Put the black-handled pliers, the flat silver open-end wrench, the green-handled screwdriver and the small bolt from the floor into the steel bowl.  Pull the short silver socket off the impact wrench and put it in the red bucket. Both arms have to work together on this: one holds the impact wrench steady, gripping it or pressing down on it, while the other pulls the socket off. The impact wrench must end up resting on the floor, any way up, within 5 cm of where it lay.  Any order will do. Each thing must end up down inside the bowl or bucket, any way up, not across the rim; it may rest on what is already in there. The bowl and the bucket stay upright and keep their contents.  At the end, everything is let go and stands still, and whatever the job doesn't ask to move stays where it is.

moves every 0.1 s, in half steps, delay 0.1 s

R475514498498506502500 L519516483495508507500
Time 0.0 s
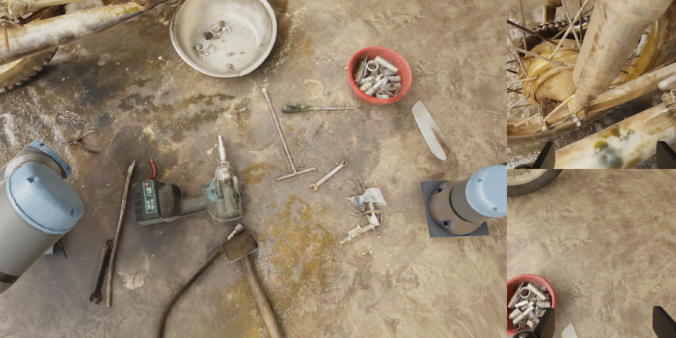C573 R653672405497587549600500505088 L322672390497588547600500505087

R450528494497510505500 L539532463488518514500
R407554489492520511500 L572568433480534528460
R370574485490528514500 L598596407472548537460
R339592482487534518500 L616626392465562544460
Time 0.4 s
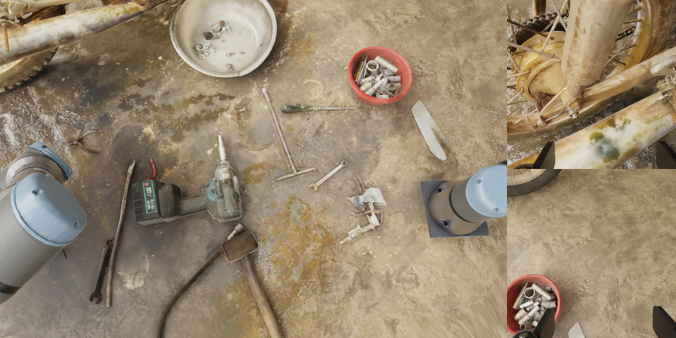C573 R648675404497588548600503500088 L326676387496590544600506498087

R320602479485538519500 L623646384461572547490
R310608479485540519460 L618662389459578547460
R304612478485542519460 L611670397459582543472
R301614476485544519460 L598680409458584541487
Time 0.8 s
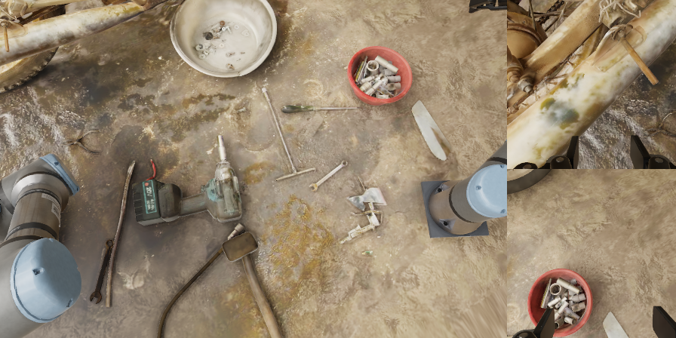C573 R627687402497590543598510485088 L341692374489594531593521469048

R301614476485544519490 L590688420458586537489
R299614476485544517460 L580696434457588533492
R299614476485544517469 L572704445456590530500
R299616476485544517482 L564716461454592526500
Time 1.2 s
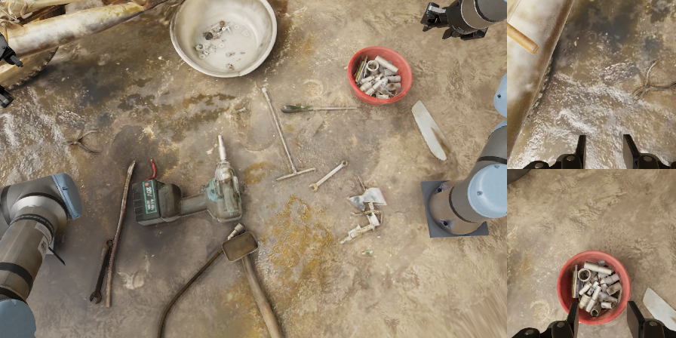C573 R603700400497593537593516467048 L352715364483597519571526435036

R299616474484544515482 L558724472453594522500
R299616474484546515489 L550730486452592518500
R299616474484546515500 L544732495454592514500
R299614474484546515500 L535706500459578509500
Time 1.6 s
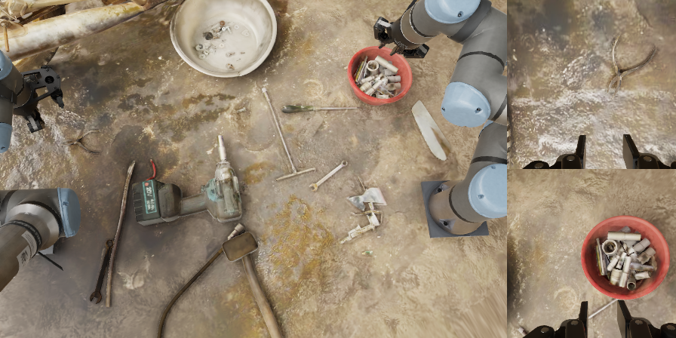C573 R579714397498595532584519449030 L360741361479597508539516409036

R299614476484546515500 L527678502466564506500
R299616476484546513500 L516624501478544504500
R299616476484546513500 L510580498486528502500
R297616477486546511500 L504544499492514501500
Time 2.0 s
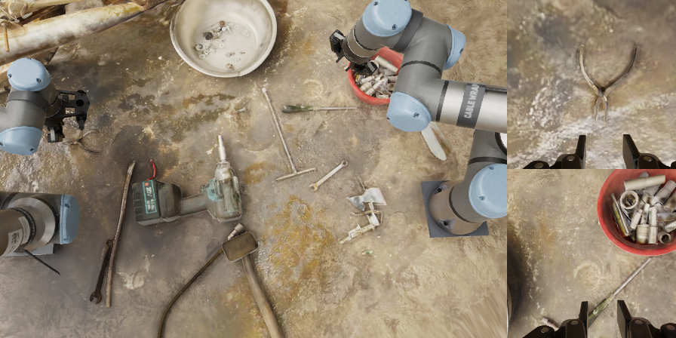C573 R555728394498597526571520432030 L363763362477597500511502401036

R297616477486546511500 L502522498496508501500
R297618477485546509500 L502510500
R299618476485546509500 L500504500
R299620476483546509500
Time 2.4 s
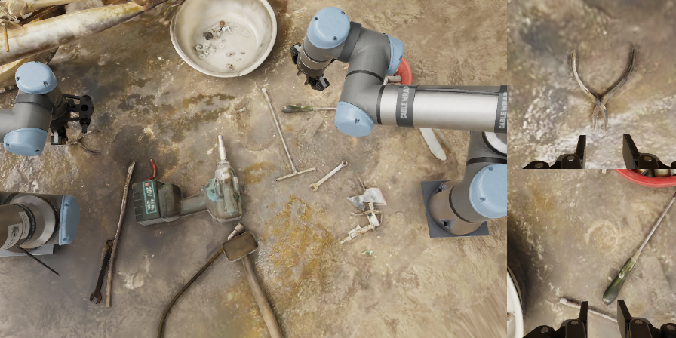C573 R531741392498598520556518419030 L363767362476597498507500400036

R301620476483546509500
R310618479485544507500
R320614479485542507500
R351600482488536504500
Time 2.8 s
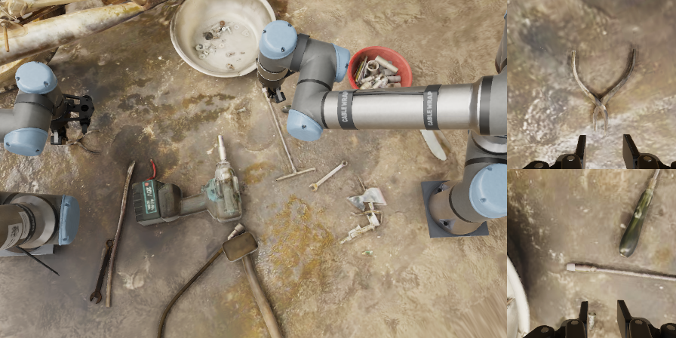C573 R507755389498599514539514409030 L363767362476597498506500400036

R382586485490528504500
R421562489494518503500
R452540494496512503500
R473522496498506500500
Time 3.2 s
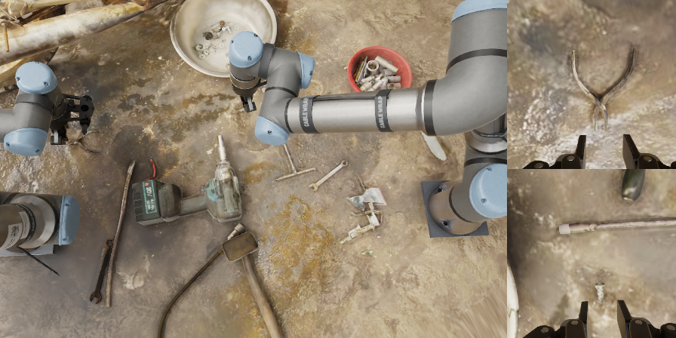C573 R492766388498599510527510404030 L363767362476597498506500400036

R486512498
R492506499
R496504499
hold
